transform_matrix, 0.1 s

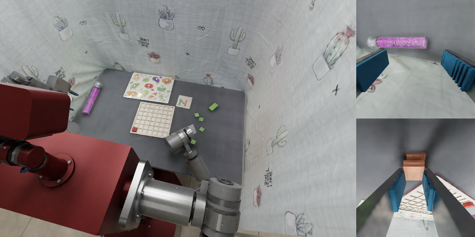R 352 -160 30, 32 27 -91, -65 76 0, 23. L 374 395 150, 33 1 -94, -94 -3 -33, 74. Camera -36 -268 910, 49 11 -86, 22 -97 0
right matrix: -0.687 -0.654 0.317 0.352 -0.593 0.757 0.275 -0.160 -0.420 0.000 -0.908 0.030; gripper: 0.023
left matrix: 0.027 -0.943 0.331 0.374 -1.000 -0.025 0.008 0.395 0.001 -0.331 -0.944 0.150; gripper: 0.074

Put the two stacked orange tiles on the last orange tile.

right matrix: -0.689 -0.654 0.312 0.350 -0.595 0.757 0.272 -0.160 -0.414 0.002 -0.910 0.024; gripper: 0.012
left matrix: 0.027 -0.944 0.329 0.373 -1.000 -0.026 0.007 0.394 0.002 -0.329 -0.944 0.148
